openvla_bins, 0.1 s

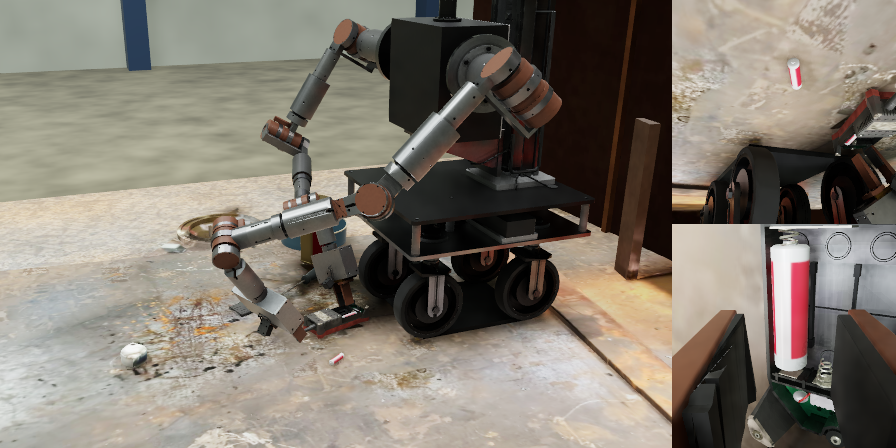R 26 211 2014, 29 96 -2, -55 18 82, 23. L -107 234 1640, 39 59 71, -72 -29 63, 72. Camera 958, 0 -94 -34

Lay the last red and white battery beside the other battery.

128 133 128 128 126 128 74 128 128 128 128 128 128 254
